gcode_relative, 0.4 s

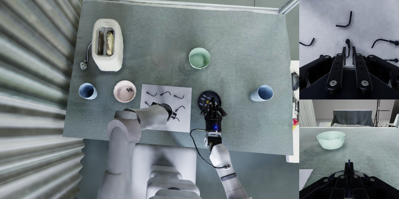R 466 -178 60, 99 -2 -17, -2 -100 0, 4. L 410 65 22, 20 -6 -98, 41 91 3, 15. Camera 298 130 1049, 15 1 -99, 6 -100 0

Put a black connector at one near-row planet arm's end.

T1 G91 G1 X0.0 Y0.0 Z0.0 A0.0 B0.0 C0.0 S0.0
T2 G91 G1 X7.8 Y24.4 Z29.0 A-0.3 B1.2 C8.1 S16.2
